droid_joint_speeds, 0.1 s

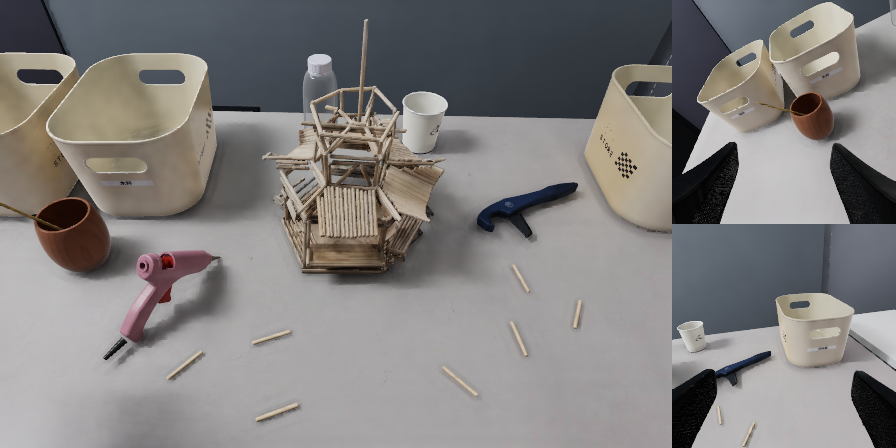R joints -7 0 2 3 9 1, 178 -338 199, 97 -22 -10, -23 -97 -6, 100. L joints -12 16 -9 30 21 -1, 190 330 186, 93 15 -33, -3 -88 -48, 66. Camera -18 -2 463, 71 0 -71, 2 -100 1

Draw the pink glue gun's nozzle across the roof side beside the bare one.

[0.00, 0.00, 0.00, 0.00, 0.00, 0.00, 0.00, -0.24, 0.87, -0.46, -0.41, 0.19, 0.16, 0.35]
